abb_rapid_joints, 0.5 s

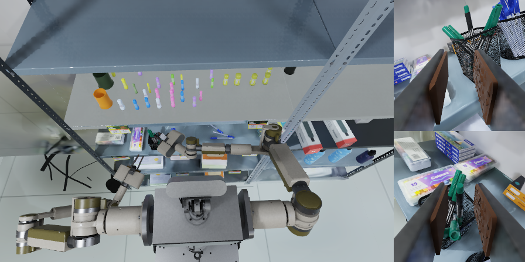R joints -27 92 -81 11 45 53, 499 200 165, 61 63 -47, 76 -63 15, 23. L joints 72 27 -98 101 62 -134, 399 314 93, 92 -40 -1, -38 -87 -30, 21. Camera -111 4 1361, 47 -2 -88, -4 -100 0
T_ROB_R: MoveAbsJ [-27.4,92.5,-81.1,11.1,44.5,53.0], vmax, fine, tool0;
T_ROB_R: g_MoveTo 22.7;
T_ROB_L: MoveAbsJ [72.0,27.2,-97.9,100.6,62.3,-133.9], vmax, fine, tool0;
T_ROB_L: g_MoveTo 21.4;

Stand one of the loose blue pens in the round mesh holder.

T_ROB_R: MoveAbsJ [-28.8,90.0,-86.3,7.8,46.5,55.2], vmax, fine, tool0;
T_ROB_R: g_MoveTo 21.0;
T_ROB_L: MoveAbsJ [72.0,27.3,-98.4,100.2,62.0,-133.4], vmax, fine, tool0;
T_ROB_L: g_MoveTo 21.8;
